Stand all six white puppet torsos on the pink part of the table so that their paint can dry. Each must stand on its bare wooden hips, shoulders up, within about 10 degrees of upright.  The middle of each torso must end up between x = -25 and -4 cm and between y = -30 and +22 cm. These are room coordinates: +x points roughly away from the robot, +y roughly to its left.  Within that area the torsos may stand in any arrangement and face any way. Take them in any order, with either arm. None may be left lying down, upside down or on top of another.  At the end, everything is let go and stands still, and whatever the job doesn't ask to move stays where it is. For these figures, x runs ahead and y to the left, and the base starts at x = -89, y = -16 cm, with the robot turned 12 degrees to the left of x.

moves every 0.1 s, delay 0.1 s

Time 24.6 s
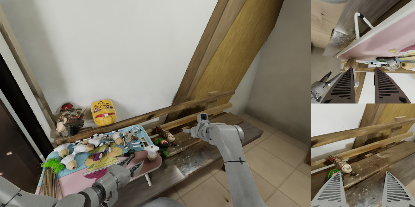C530 R564643409501566575600501498119e552599267 L471645357532552579407504535058e393538296 E500530

L455485520483484512495
L458485519485484512500e495460496
L459489515485483511500
L460494509484483509500
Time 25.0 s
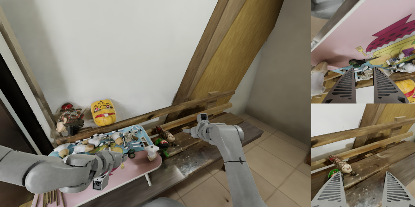C530 R564643409501566575600501498119e552599267 L451643363501575566401493510053e389520294 E500530

L459494508485482508500
L454494510486480508500
L451495508486477505500
L449495507486476502500
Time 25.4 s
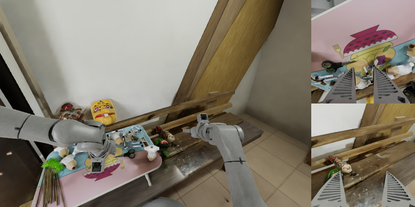C530 R564643409501566575600501498119e552599267 L432642365477587543403484481053e393511299 E500530

L446494505487475499500e507480504
L445494504487475497500e505482501
L445491505489476492500
L444493501489476489500
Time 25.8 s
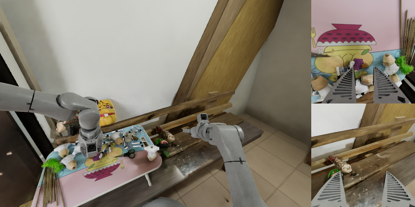C530 R564643409501566575600501498119e552599267 L413641365471594517413482454053e395505300 E500530

L445496495489478486500
L448497493491481485500
L459502490492486487500
L470504490494490490500
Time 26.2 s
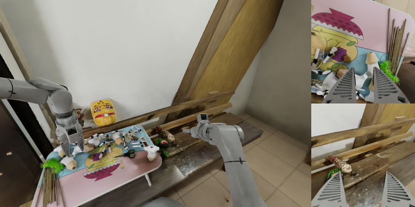C530 R564643409501566575600501498119e552599267 L390640363491600495429491430053e394507300 E500530

L484506492495494493500
L492507494496496494500
L498506496498498496500
L499505496
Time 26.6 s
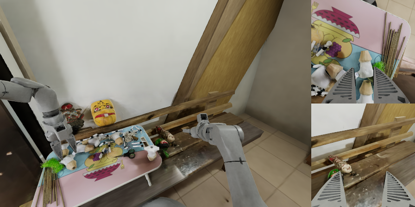C530 R564643409501566575600501498119e552599267 L385642361500600490434493425053e397510303 E500530

L502503498e506500506
L501501499e506499506
L502496505
L502498502
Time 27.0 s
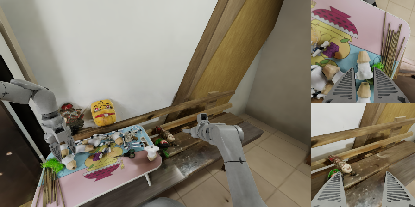C530 R564643409501566575600501498119e552599267 L385643360501599490434493425053e398511305 E500530

L502499501
hold
hold
hold
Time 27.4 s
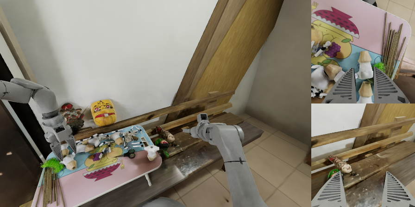C530 R564643409501566575600501498119e552599267 L386642361501599490434493425053e398511305 E500530

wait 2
L500502499499500499500
L500503498
L501505498499499498500
L501505498
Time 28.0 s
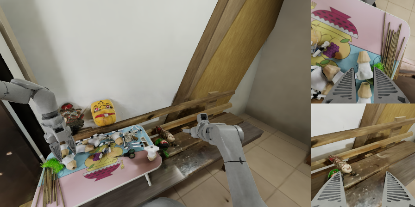C530 R564643409501566575600501498119e552599267 L385643360502599489434493425053e399512306 E500530

L500506498
L501505499
L501505500
L500505500
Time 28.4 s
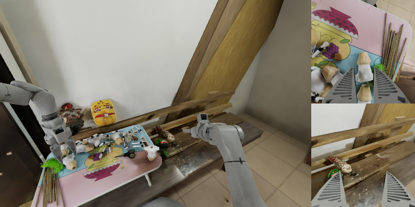C530 R564643409501566575600501498119e552599267 L386645359504599488434494425053e399513307 E500530

L500505499
L500505499
L500506499
L500506500
